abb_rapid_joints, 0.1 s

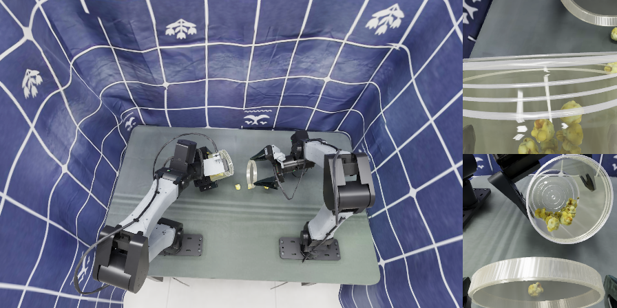R joints 6 96 49 -46 -73 -91, 233 -44 122, -11 95 -30, 99 11 -2, 94. L joints -14 56 29 -21 22 56, 247 103 110, 50 -51 -69, -86 -32 -39, 94. Camera -189 41 947, 51 0 -86, 3 -100 1
T_ROB_R: MoveAbsJ [6.1,95.6,48.8,-45.8,-72.9,-91.4], vmax, fine, tool0;
T_ROB_R: g_MoveTo 93.8;
T_ROB_L: MoveAbsJ [-14.5,56.3,29.2,-21.5,21.9,55.9], vmax, fine, tool0;
T_ROB_L: g_MoveTo 93.8;

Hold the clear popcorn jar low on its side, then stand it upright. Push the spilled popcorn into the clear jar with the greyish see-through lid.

T_ROB_R: MoveAbsJ [4.6,95.0,48.0,-47.3,-73.7,-94.9], vmax, fine, tool0;
T_ROB_R: g_MoveTo 83.8;
T_ROB_L: MoveAbsJ [-16.4,59.0,39.6,-35.7,22.1,60.0], vmax, fine, tool0;
T_ROB_L: g_MoveTo 83.0;
